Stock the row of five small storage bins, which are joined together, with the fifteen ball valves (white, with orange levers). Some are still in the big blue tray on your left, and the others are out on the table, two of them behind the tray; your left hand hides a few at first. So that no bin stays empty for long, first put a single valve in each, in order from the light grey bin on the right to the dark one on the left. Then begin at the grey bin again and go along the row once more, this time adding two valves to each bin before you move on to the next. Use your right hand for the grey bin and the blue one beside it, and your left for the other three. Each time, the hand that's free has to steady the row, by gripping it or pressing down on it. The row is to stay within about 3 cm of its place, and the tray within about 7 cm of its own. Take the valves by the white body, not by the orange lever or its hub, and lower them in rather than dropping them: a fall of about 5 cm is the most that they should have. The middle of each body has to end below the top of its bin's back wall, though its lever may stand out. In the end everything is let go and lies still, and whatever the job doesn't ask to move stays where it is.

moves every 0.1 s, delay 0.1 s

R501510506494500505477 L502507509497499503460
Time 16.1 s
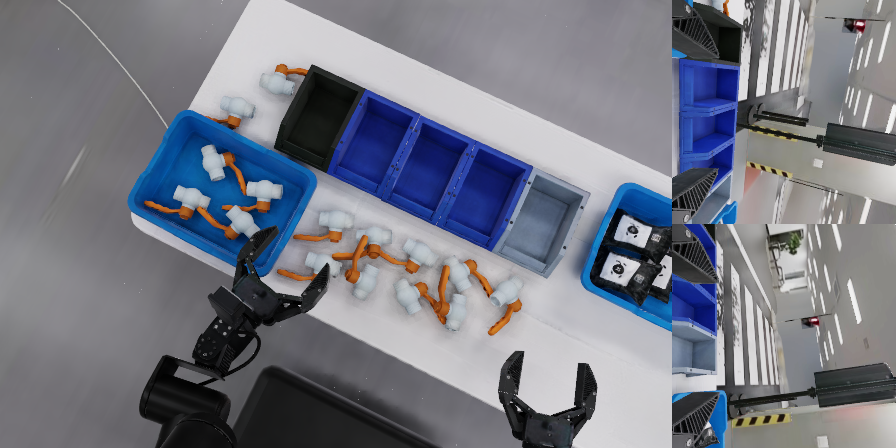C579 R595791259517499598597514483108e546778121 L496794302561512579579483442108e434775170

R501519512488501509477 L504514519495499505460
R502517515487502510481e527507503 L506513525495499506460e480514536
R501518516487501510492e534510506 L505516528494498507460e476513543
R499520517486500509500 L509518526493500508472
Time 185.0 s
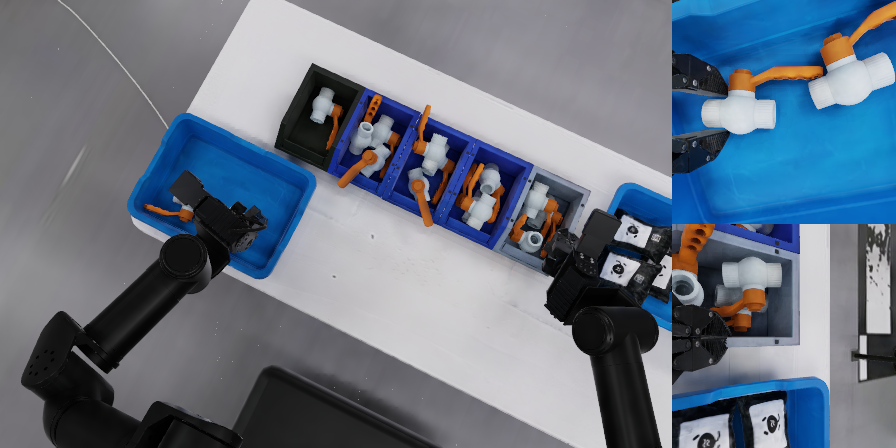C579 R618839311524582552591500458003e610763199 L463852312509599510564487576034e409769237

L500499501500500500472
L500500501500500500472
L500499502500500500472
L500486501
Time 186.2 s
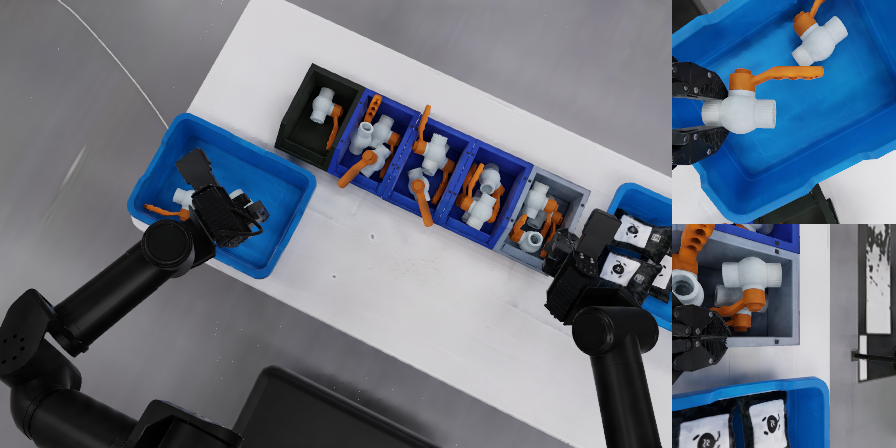C579 R618839311524582552591500458003e610763199 L466835315512598516584481551028e402755244

L508487518508517502490
L509487517507518502490
L508487517507518503490
L505491513505510502490
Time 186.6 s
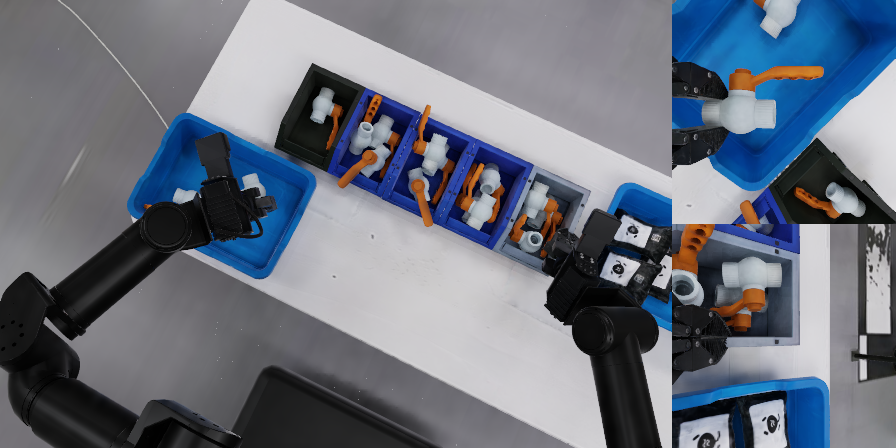C579 R618839311524582552591500458003e610763199 L470830321514596523595480524028e402751249

L502496506
hold
hold
hold
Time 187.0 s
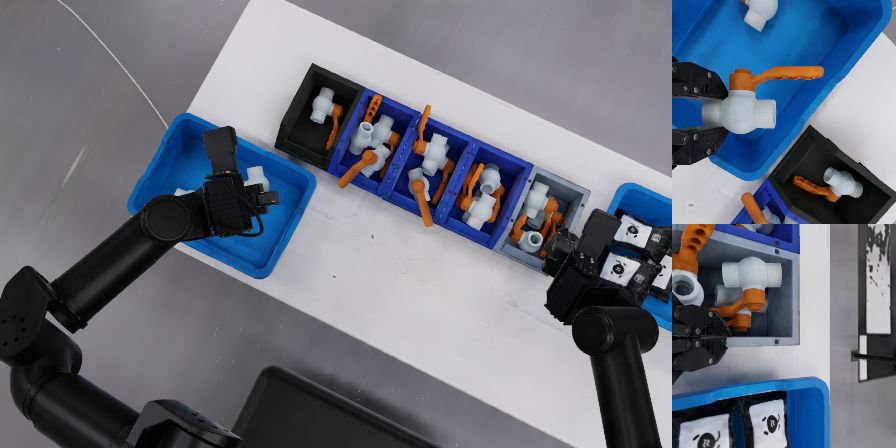C579 R618839311524582552591500458003e610763199 L471828324514596525596481519028e404751251

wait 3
L507497512502506501490
L515495525505512502490
L520493533507514502490
L520494532506514502490
L520498532506513503490
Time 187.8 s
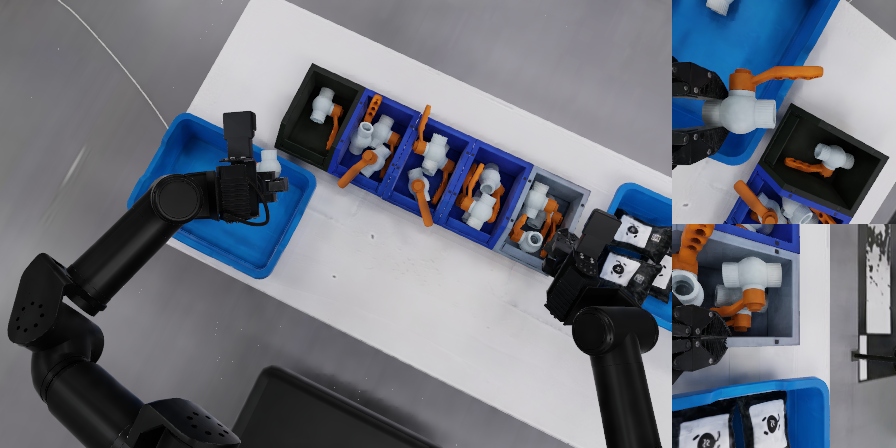C579 R618839311524582552591500458003e610763199 L476827333515595528599484500028e411754257

L519501532507513503490
L519505530506514503490
L518507531506513504490
L519509530506513504490
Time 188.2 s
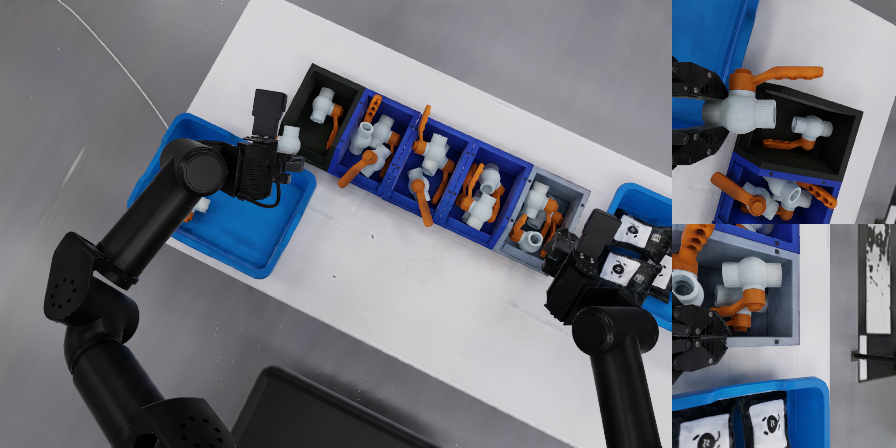C579 R618839311524582552591500458003e610763199 L483829346517593534597490479028e422756266

L518511528506513504490
L516515526506512504490
L515518523505511503490
L509512513503506502490
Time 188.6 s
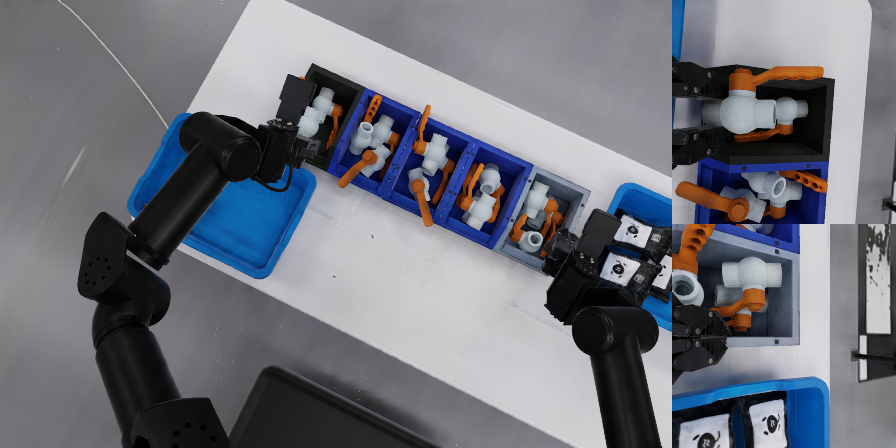C579 R618839311524582552591500458003e610763199 L490834356518591538593497462028e432755273

L504512508
L503516507
L503517504
L501513503
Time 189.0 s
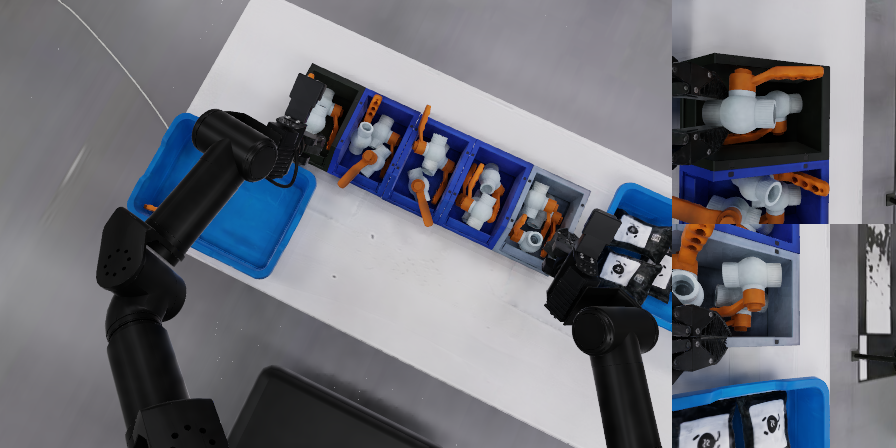C579 R618839311524582552591500458003e610763199 L492841360519590539590499457028e438756275

L500511502
L500510500
L501508500
L500508500
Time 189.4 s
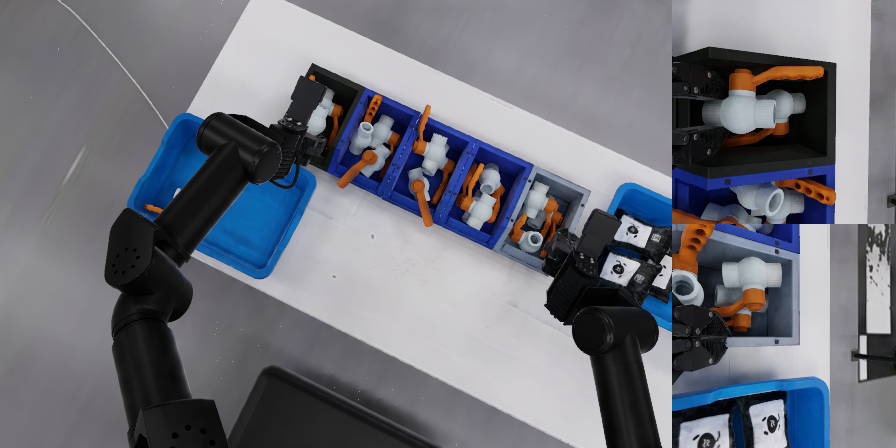C579 R618839311524582552591500458003e610763199 L493845361519590539591500458028e440757275

L500507500
L500507500
L500506499
L500504499500500500514
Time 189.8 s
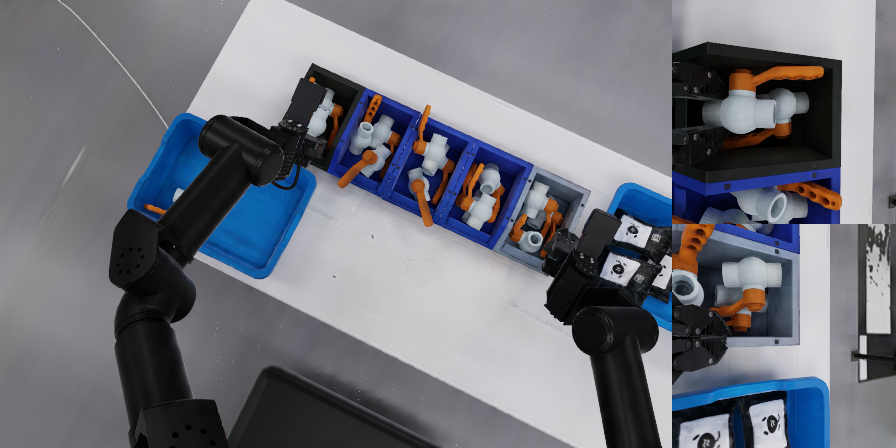C579 R618839311524582552591500458003e610763199 L493848361519590539591500458028e441757275

L500503500500500500510
L501502500500500500508
hold
hold
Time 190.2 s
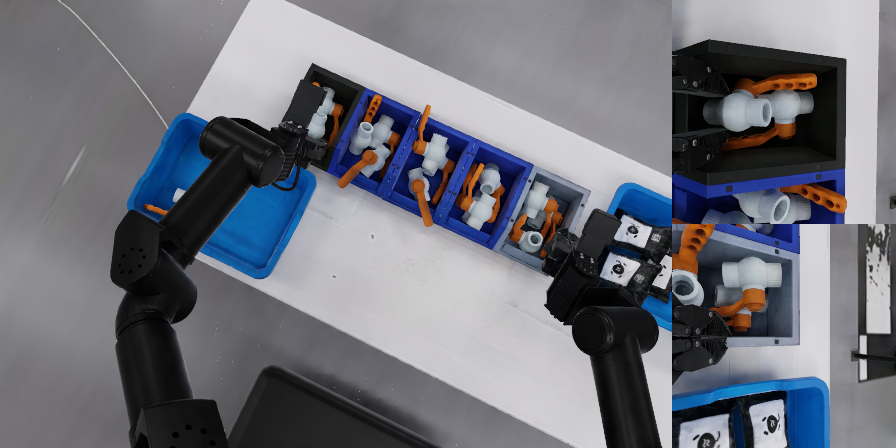C579 R618839311524582552591500458003e610763199 L493849361519590539591500457037e441758275

hold
hold
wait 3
L499488498
L498476496
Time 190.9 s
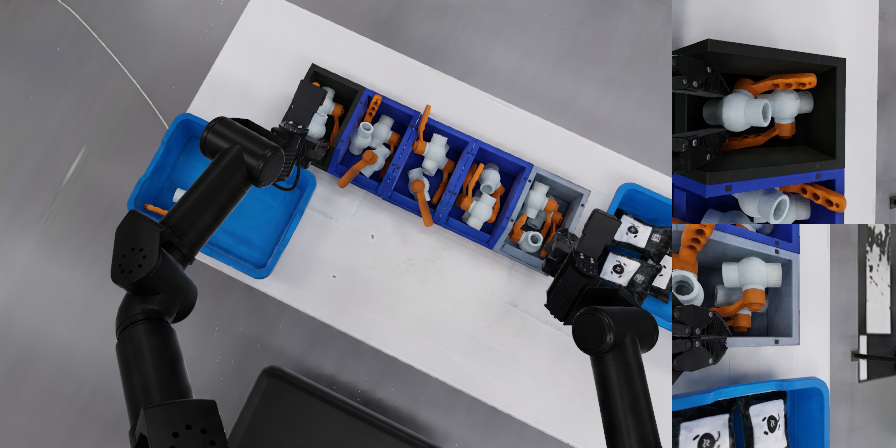C579 R618839311524582552591500458003e610763199 L493848361519590539591500457037e441757275

L495463495
L492457491
L484462487501503501500
L477471484500505502500
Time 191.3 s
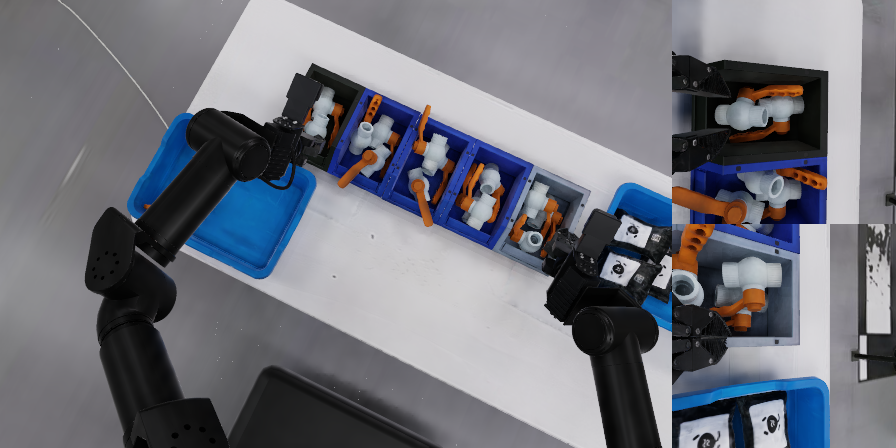C579 R618839311524582552591500458003e610763199 L490833358519590539590500457037e433754274

L474487483498511505540
L476495486498516506540
L475501487498518507538
L475503487498518507519
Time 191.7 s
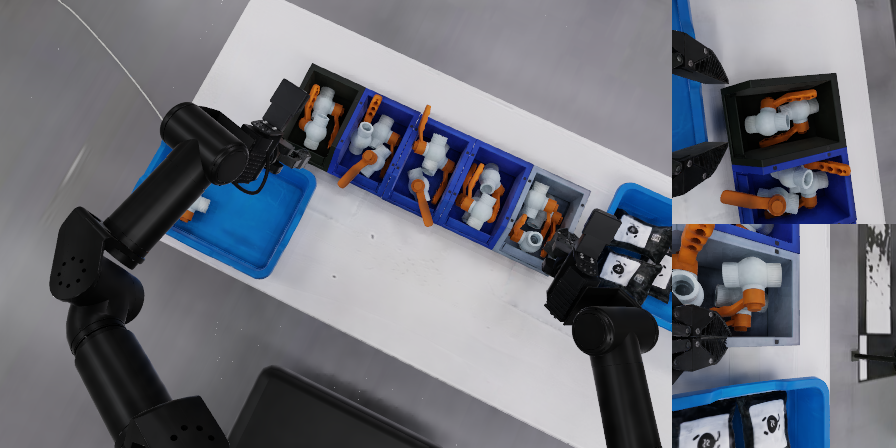C579 R618839311524582552591500458003e610763199 L481828351520592534581504442070e423747272

L475504486498518507508
L475504486498518506500
L476504487498518506500
L476504487498518506500
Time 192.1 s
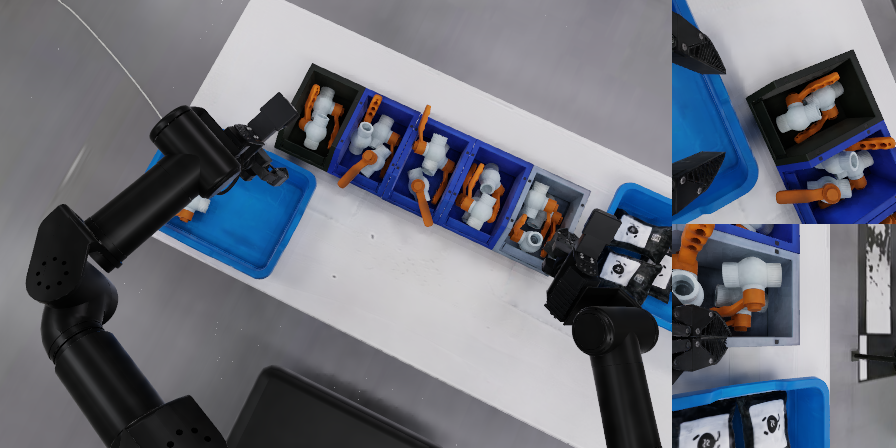C579 R618839311524582552591500458003e610763199 L472830346520595525562508422084e417741270

L476504486498518505500
L475504486497518504500
L475505486497519504500
L475505487498519504500
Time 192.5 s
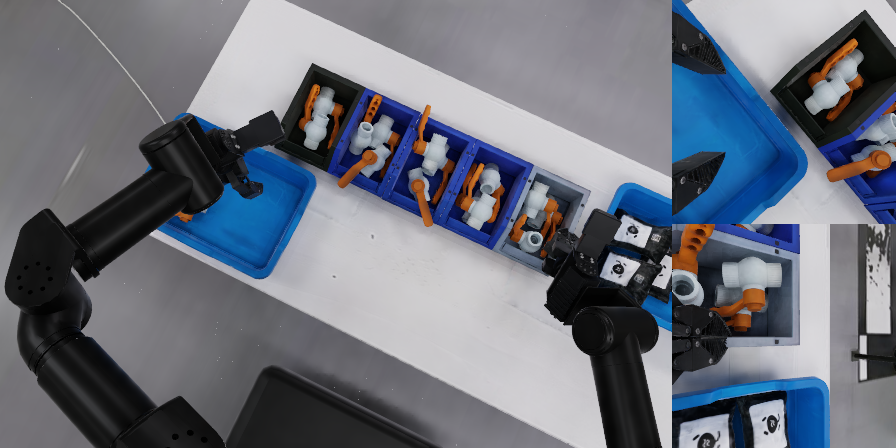C579 R618839311524582552591500458003e610763199 L463831340520597516538508408084e411736267

L474505486498518503500
L474505486497518502500
L473505486497518502500
L473506486497518502500
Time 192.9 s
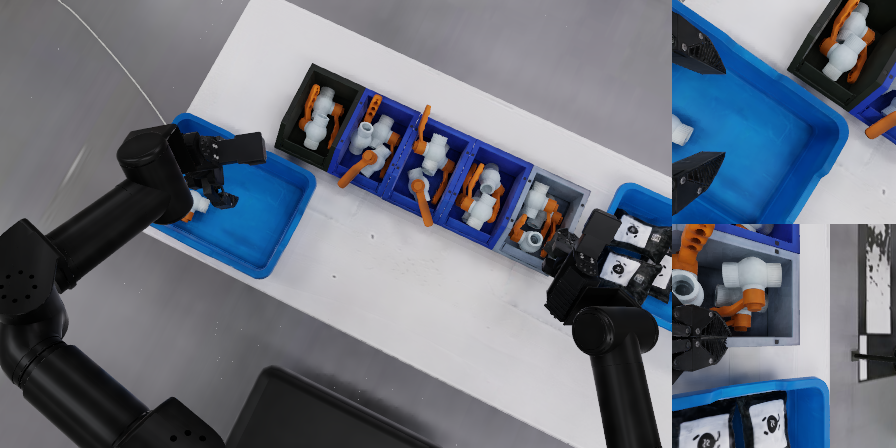C579 R618839311524582552591500458003e610763199 L454833335521598508510506401084e406733263

L474505487497517502500
L477505489498514501500
L483503492499509501500
L485503493499507501500
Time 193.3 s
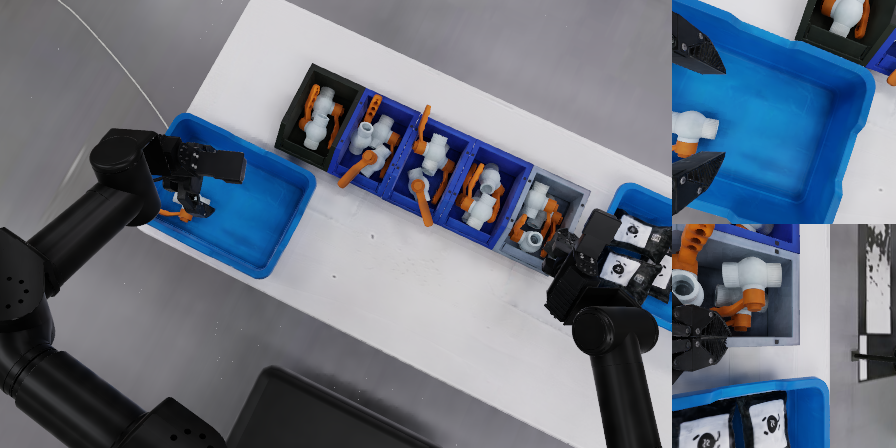C579 R618839311524582552591500458003e610763199 L446834330520598500487503401084e403731261

L489502494499508500500
L487503495499506501500
L490502496499504501500
L491502496499504500500
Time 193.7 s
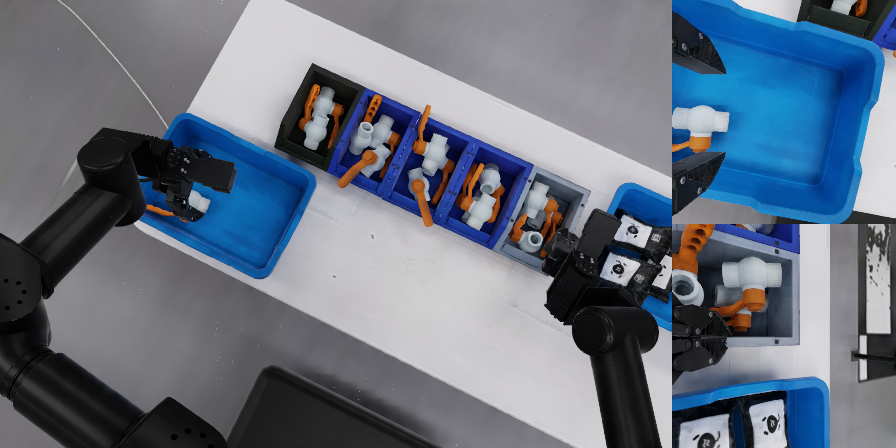C579 R618839311524582552591500458003e610763199 L442835328520598497477502403084e402731260

L491501496499505500500
L490502496499505501500
L492501497499504500500
L494501498
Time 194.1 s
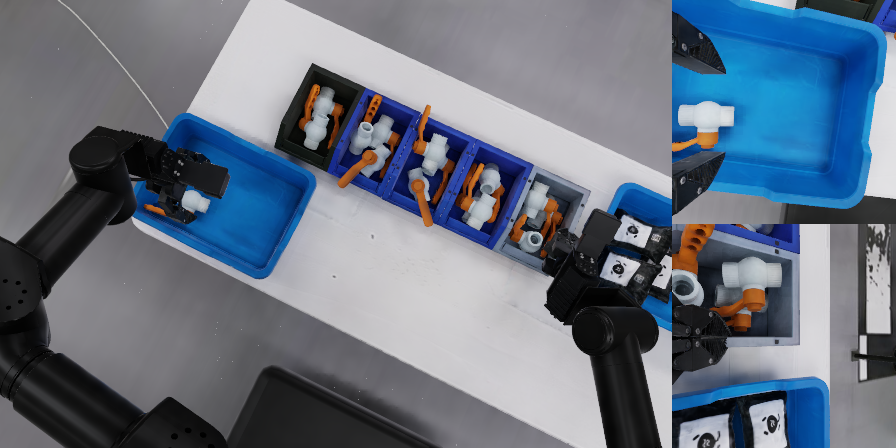C579 R618839311524582552591500458003e610763199 L440835327520598494470501405084e402731260

L497501499
hold
hold
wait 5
L500512499500499501465
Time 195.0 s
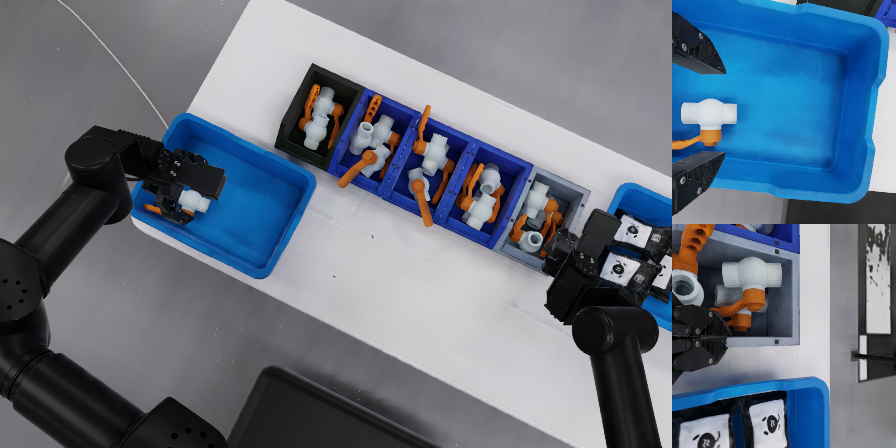C579 R618839311524582552591500458003e610763199 L439836326520598494469500405084e402732260

L501523499500499501464
L502528497500499501472
L501527498500499500490
L501523499
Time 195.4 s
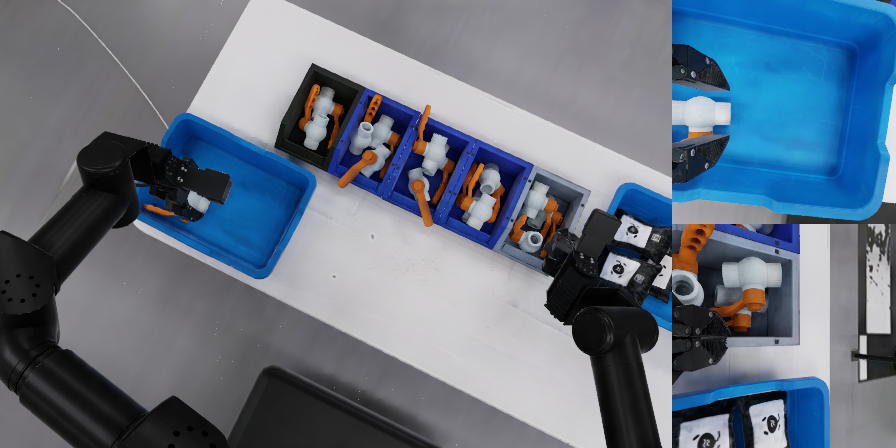C579 R618839311524582552591500458003e610763199 L440844326520598494470500405050e405735261

L500520499
L501515500
L500512500
L500506500500500500460
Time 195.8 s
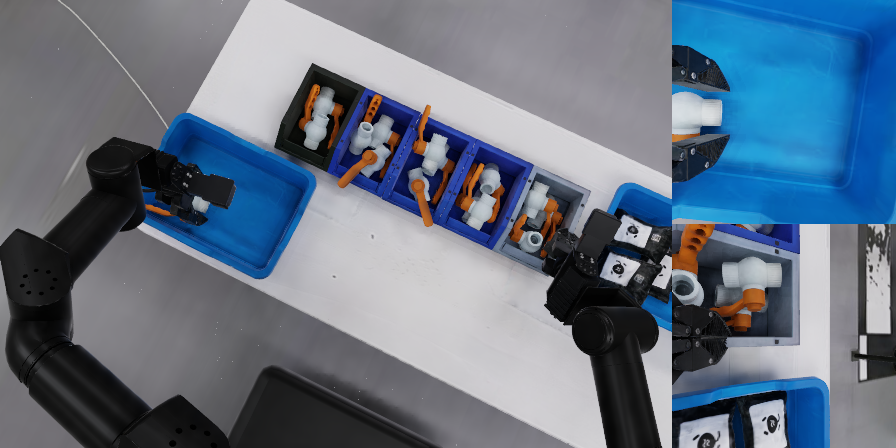C579 R618839311524582552591500458003e610763199 L440851325520598494471500404049e407739263

L499502500500500500460
L500500501500500500460
L500500501500500500471
L500500501501500500471
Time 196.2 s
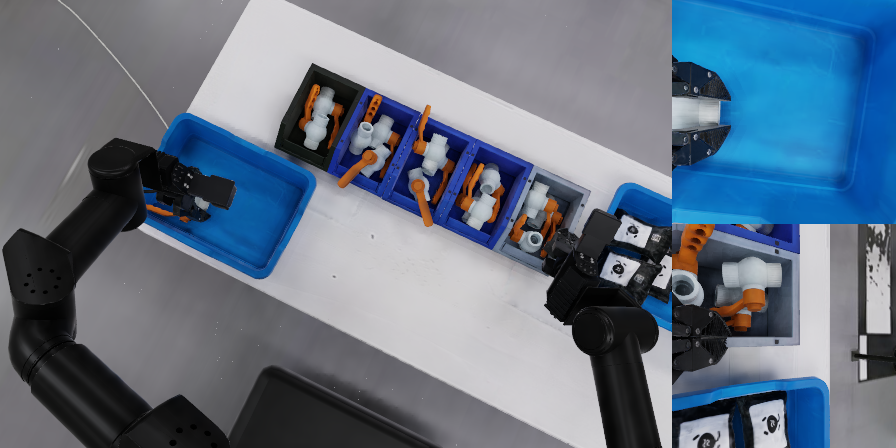C579 R618839311524582552591500458003e610763199 L440853325520598494470500404029e408740263

L500500501501500500471
L500487500
L500474500
L510463509503494499490
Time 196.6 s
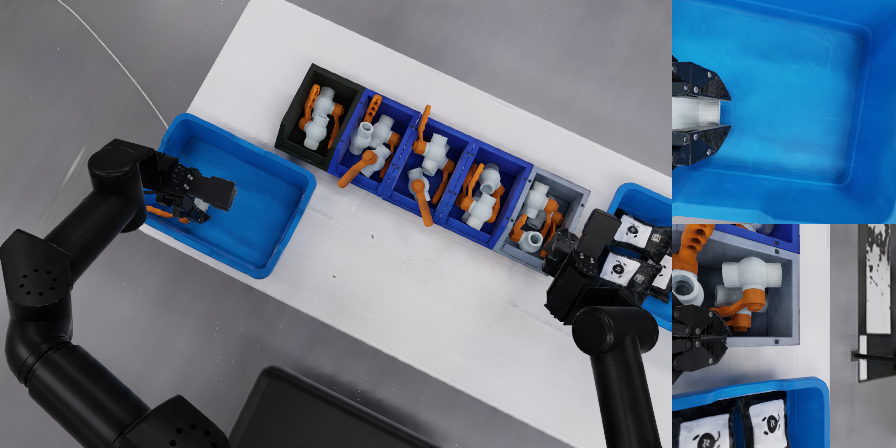C579 R618839311524582552591500458003e610763199 L440850324519598493470499405029e406738262

L520459514506487497490
L532462517507485495490
L536467520507484496490
L541469521507484495490
